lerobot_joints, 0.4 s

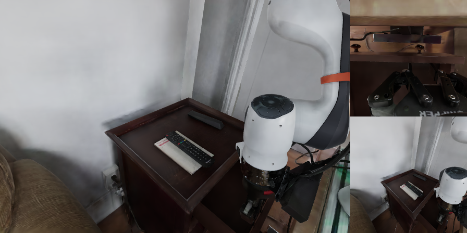R joints -14 38 19 -155 -96 162 99, 190 102 212, -18 -11 -98, -3 99 -11, 44. Camera 181 465 675, 59 -62 -52, -70 -72 7
{"j1.pos": -14.0, "j2.pos": 38.4, "j3.pos": 19.4, "j4.pos": -155.2, "j5.pos": -96.1, "j6.pos": 161.7, "j7.pos": 99.1, "grip.pos": 50}

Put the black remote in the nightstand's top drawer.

{"j1.pos": -32.5, "j2.pos": 10.4, "j3.pos": 45.0, "j4.pos": -167.4, "j5.pos": -41.0, "j6.pos": 161.1, "j7.pos": 52.1, "grip.pos": 66}
